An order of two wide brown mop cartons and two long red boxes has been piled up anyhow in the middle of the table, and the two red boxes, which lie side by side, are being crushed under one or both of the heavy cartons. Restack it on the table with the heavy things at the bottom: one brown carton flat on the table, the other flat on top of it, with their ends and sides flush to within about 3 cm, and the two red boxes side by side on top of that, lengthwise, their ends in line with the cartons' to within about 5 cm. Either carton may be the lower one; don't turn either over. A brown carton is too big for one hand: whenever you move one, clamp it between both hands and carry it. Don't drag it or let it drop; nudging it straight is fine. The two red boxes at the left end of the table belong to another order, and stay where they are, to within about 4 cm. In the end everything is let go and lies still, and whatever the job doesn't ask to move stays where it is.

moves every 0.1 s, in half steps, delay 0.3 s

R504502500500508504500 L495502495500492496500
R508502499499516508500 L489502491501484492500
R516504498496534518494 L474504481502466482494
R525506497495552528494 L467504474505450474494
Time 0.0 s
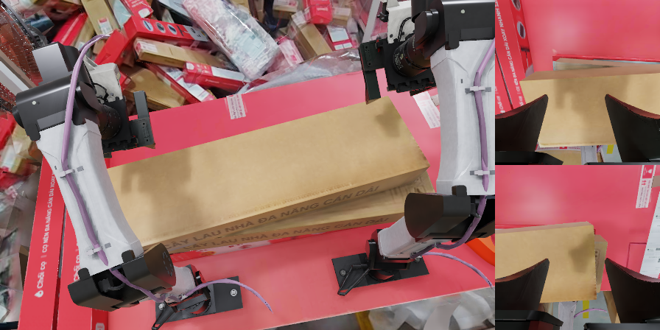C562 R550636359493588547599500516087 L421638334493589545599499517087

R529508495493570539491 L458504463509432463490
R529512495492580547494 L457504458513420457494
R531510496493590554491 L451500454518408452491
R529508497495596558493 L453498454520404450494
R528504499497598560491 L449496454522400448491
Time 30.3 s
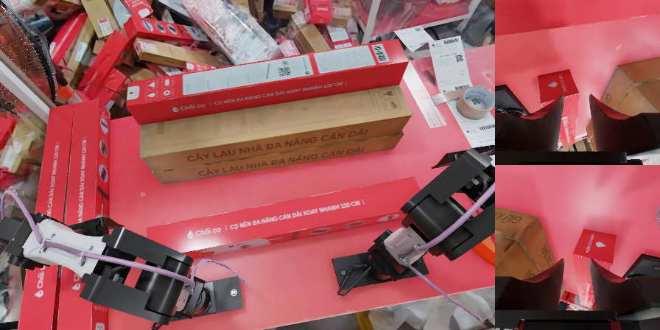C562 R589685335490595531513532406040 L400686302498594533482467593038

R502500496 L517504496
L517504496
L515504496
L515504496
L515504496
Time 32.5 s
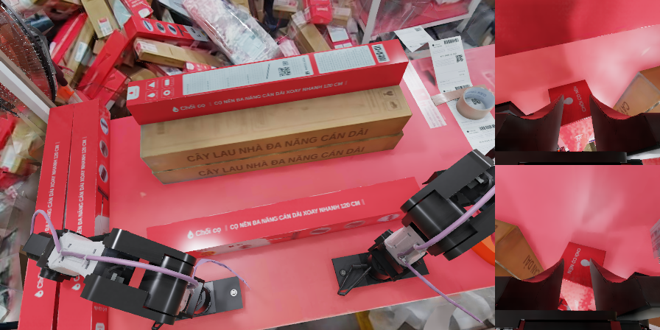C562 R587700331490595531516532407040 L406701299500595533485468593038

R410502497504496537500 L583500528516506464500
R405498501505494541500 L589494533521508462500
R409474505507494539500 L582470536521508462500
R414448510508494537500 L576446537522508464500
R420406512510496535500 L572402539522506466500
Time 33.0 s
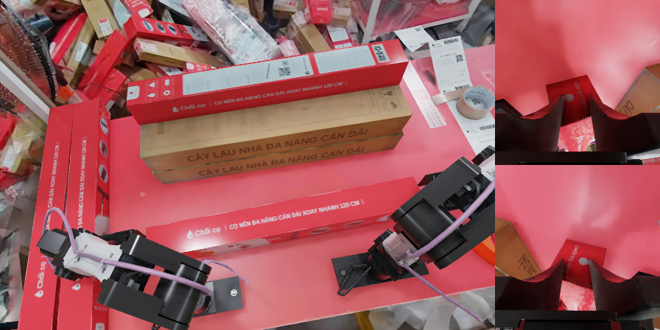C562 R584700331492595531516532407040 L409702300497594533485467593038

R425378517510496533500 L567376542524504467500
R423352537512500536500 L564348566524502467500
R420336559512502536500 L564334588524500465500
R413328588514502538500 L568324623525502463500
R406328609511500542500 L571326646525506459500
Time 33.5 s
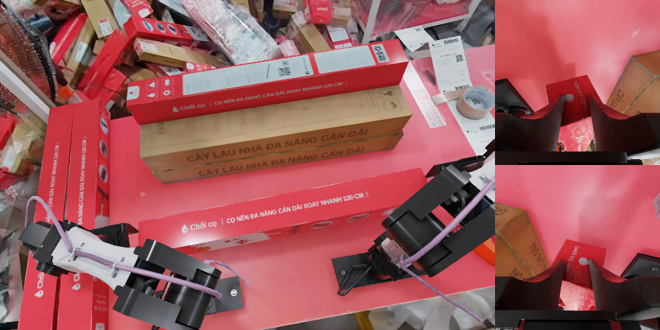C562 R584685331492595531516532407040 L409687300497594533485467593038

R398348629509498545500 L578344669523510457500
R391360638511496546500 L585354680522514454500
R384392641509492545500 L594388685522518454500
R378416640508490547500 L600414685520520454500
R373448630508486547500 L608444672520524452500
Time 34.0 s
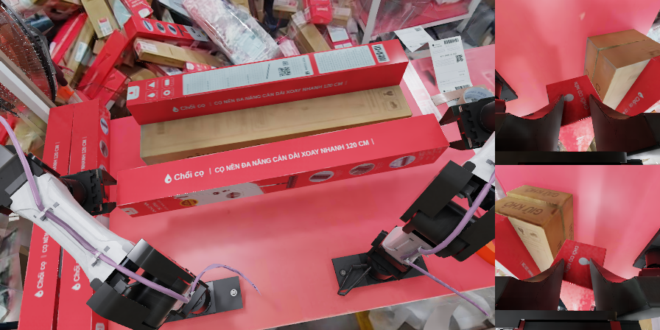C562 R582654349493594534514534407040 L407656321497594535487465593038

R369466619508484549500 L615462661520526452500
R368482593508480547500 L621480632520528452500
R366492574510478548500 L626490610520528454500
R369492551513478546500 L629490580522528454500
R369488534513476546500 L629484562524528455500
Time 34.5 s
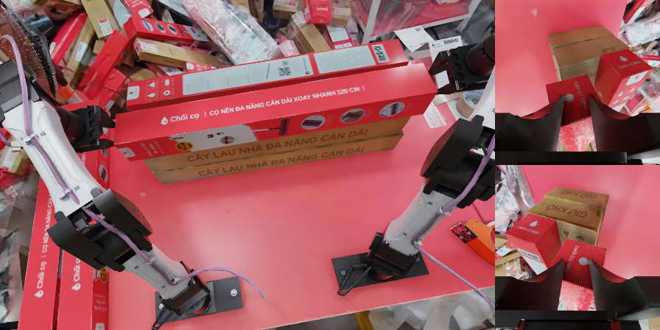C562 R580648375492594533512533407040 L405650351500594534489466594038

R371482517510476548500 L630476544520528454500
R372474511508476547500 L630470538520528454500
R372466511511476546500 L630464538520528454500
R372462511511476546500 L630464538520528454500
R372462511511476546500 L630464538520528454500
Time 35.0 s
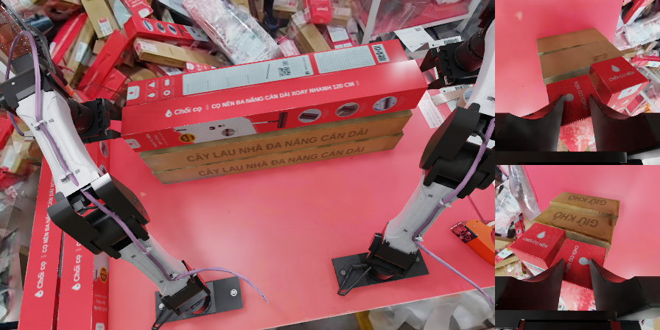C562 R579653381492594533512534407040 L404655358500594534489466594038

R372462511511476546500 L630462538520528454500
R372462511511476546500 L630462538520528454500
R372462511511476546500 L630462538520528454500
R370472510511476546500 L628472540520528454500
R366484512510476548500 L626484540520528454500
R368498510507476545500 L624500539518528454500
R370500506507476545500 L622508537515528456500
R397494506506482533500 L597500530512522465500
R423494507505486523500 L572496525509516475500
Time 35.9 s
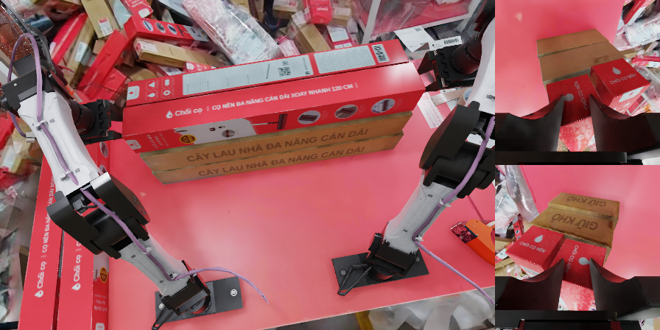C562 R579657382491594532512533406040 L404657359500594533489467594038

R471502505499496510500 L525500513503506488500
R520510504497504496500 L475508503498498502500
R540504505 L456504497500498502504
R560500503 L438498493
R566476488502500498525 L443474475504500502524
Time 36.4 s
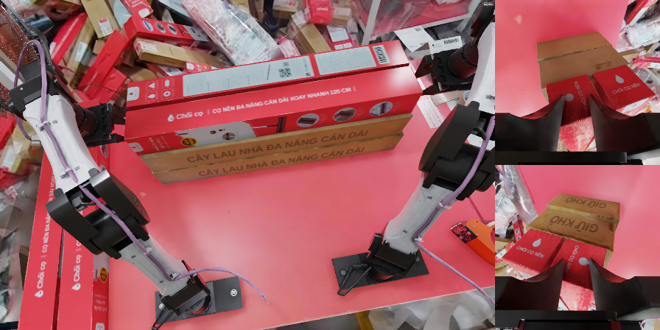C562 R579659382491594533512533406040 L403660359501594533489467594038

R558454469506498499525 L458452461506502503522
R542434457510496497536 L478434453510504503534
R534428456513494495522 L486422452513506506522
R520444470511494495513 L492434467513506508514
R512456483511494495500 L494444483513506510500
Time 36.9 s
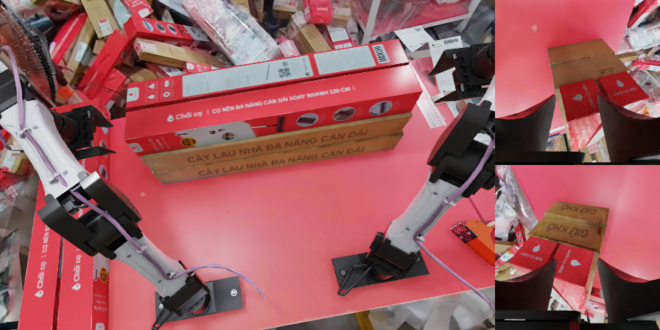C562 R588655377491595531508531405069 L396657352502595531486470594068

R502472496509494495500 L498464498509504509500
R500480500507496495500 L498478502507502507500
R500484502507498495500 L498482502505502507500
R502486502504498497500 L498482502505502505500
R500484502504498497500 L498482504505500505500
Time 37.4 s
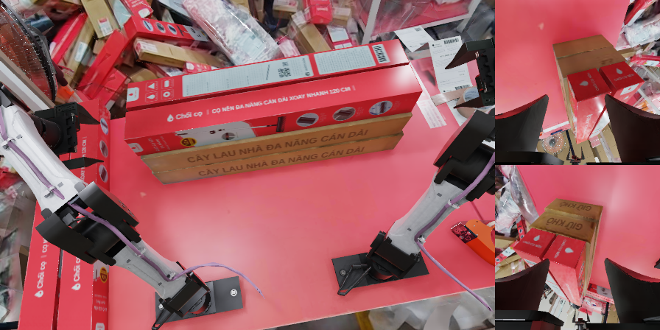C562 R592648371490594533509534406086 L394650346502594534488466593086

R502486502505500495500 L498482504505500505500
R502486502505500495500 L498482504505500507500
R502488502 L498482502505500507500
R502488502 L496484502505500507500
R502488502 L496484502505500507500
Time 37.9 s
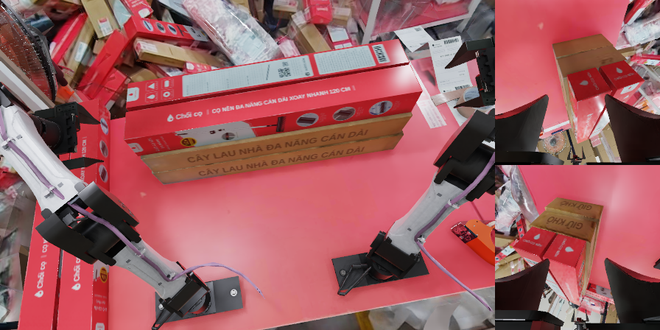C562 R591647371489594534510535407086 L395649346503594535489465593086

R502488502 L496484502505500505500
R502488502 L496484503503500504500
R502488502 L496486503503500504500
R502488502 L496486503503500506500
R502490500 L496488503503500506500
R502492500 L496488503503500504500
R502496500 L496488503503500504500
L496488503503500506500
L496488503503500506500
L496488503503500504500
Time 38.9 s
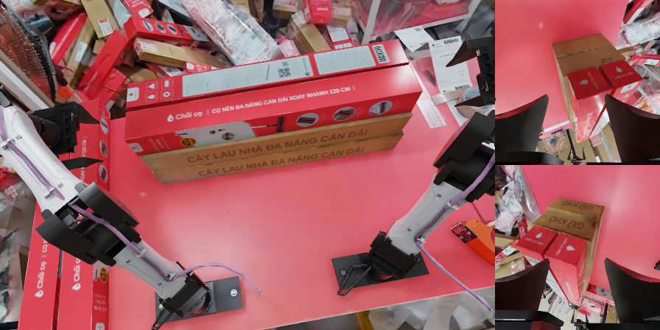C562 R591646371491593535511536407086 L395649345503594535489465593086

L496488503503500504500
L496488503503500506500
L496488503503500506500
L496488503503500504500
L496488503503500504500
L496488503503500504500
L496488503503500506500
L496488503503500504500
L496488503503500504500
L496488503503500504500
L496488503503500504500
L498488504503500504500
L498492504
L498494502
L498494502
L498494502
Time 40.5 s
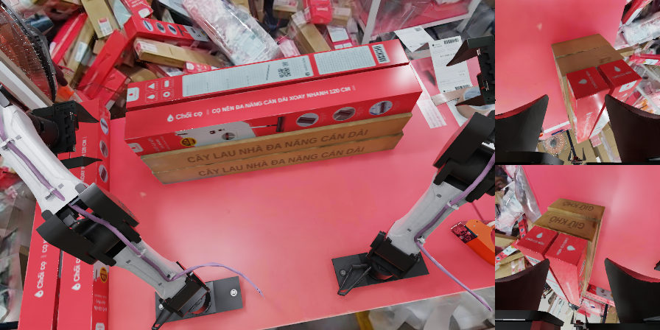C562 R592646371491593536511536408086 L394648346502593536489464593086

done
